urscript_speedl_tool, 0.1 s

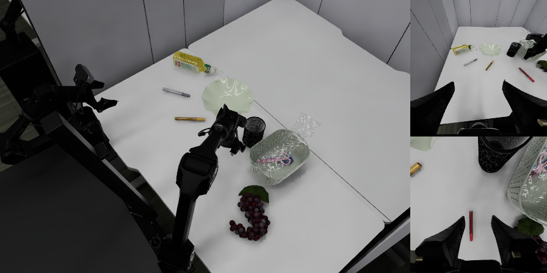R 79 1150 729, 4 99 12, 85 3 -52, 54. L -358 1002 871, 71 53 47, 56 -2 -82, 100. Camera 1259, 0 83 56, 100 0 0

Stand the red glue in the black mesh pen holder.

speedl(in_tool([-0.027, -0.034, 0.051, -0.06, -0.16, 0.03]), a=5) # right
rq_move(129) # right
speedl(in_tool([0.000, 0.000, 0.000, 0.00, 0.00, 0.00]), a=5) # left
rq_move(0) # left
